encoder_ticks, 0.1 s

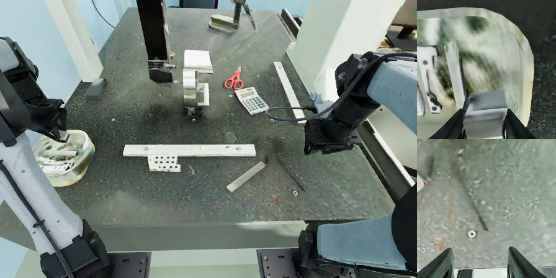R joints -14 76 62 -68 -2 -14, 236 -284 140, 14 0 -99, 0 -100 0, 43. L joints 30 119 100 -71 0 -55, 345 427 87, -1 0 -100, 100 -10 -1, 32. Camera -84 5 559, 65 -3 -76, -3 -100 2
1886,2912,2754,1272,2026,1884,43,2384,3404,3182,1240,2047,1426,32

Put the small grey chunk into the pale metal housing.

1886,2912,2754,1272,2026,1884,42,2405,3442,3187,1270,2051,1417,0
